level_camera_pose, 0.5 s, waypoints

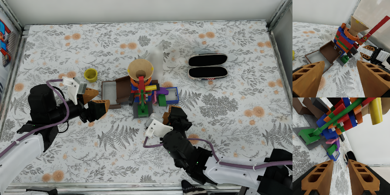R 73 734 283, -16 31 94, 41 -84 35, 31. L -157 694 317, 79 33 52, 62 -43 -66, 71. Camera 845, -1 91 42, 100 1 0
R518684321484531594541416535031 L461673329579533552562457434071

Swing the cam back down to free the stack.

R518669319438548562535446576032 L461673329579533552562457434072
